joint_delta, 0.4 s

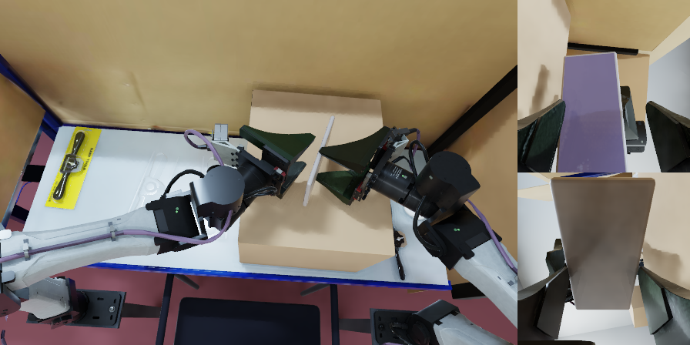R joints 29 65 47 10 -28 93, 264 -125 323, 53 84 -13, -16 -5 -99, 76. L joints -66 99 78 16 -31 -95, 276 -78 338, 81 -57 -8, 9 -2 100, 86. Camera 1 -5 860, 40 0 -91, 6 -100 3

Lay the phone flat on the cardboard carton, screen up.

R503498508573506502474 L520501501501522502501
